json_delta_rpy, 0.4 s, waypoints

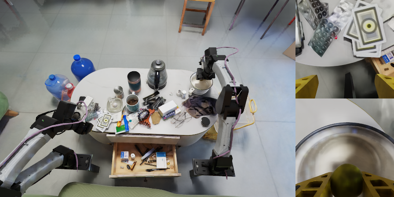R 522 -361 87, 28 1 -96, 4 -100 0, 28. L 178 310 115, 38 -18 -91, -42 -91 0, 66. Camera -106 -44 901, 50 3 -87, 4 -100 -1

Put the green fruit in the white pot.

{"right": {"position": {"x": -3.7, "y": 0.1, "z": -30.9}, "rotation": {"roll": -0.2, "pitch": 3.1, "yaw": -0.1}, "grip": 0.24}}
